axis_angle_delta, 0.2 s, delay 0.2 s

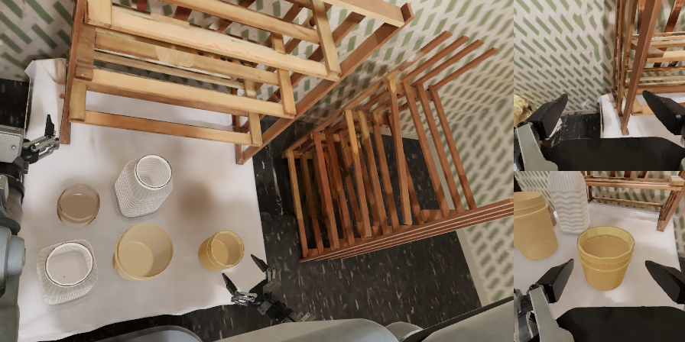R 219 -268 100, 86 35 -38, 37 -93 -1, 100. L 537 223 305, 95 -11 -29, -12 -99 -1, 100. Camera 138 192 1028, 30 -51 -81, -19 -86 47

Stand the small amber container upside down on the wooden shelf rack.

right position: -2.9 -0.6 -6.1; rotation: -0.20 0.46 -0.87 3.1
